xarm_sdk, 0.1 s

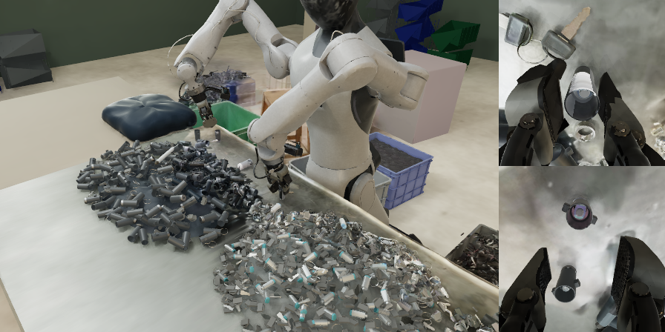R 188 -473 90, -29 19 -94, 56 83 0, 50. L 272 31 37, -34 -3 -94, -10 99 1, 23. Camera 1087 793 761, -57 -65 -49, -75 66 0
right.set_servo_cartesian([188.2, -472.9, 90.2, -179.8, -20.3, 145.6])
right.set_gripper_position(354)
left.set_servo_cartesian([271.9, 30.9, 37.2, 179.5, -19.8, -174.0])
left.set_gripper_position(160)

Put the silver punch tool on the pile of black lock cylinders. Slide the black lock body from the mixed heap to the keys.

right.set_servo_cartesian([188.3, -473.0, 90.2, -179.8, -20.3, 145.5])
right.set_gripper_position(356)
left.set_servo_cartesian([273.1, 22.6, 36.1, 179.9, -20.0, -174.1])
left.set_gripper_position(0)
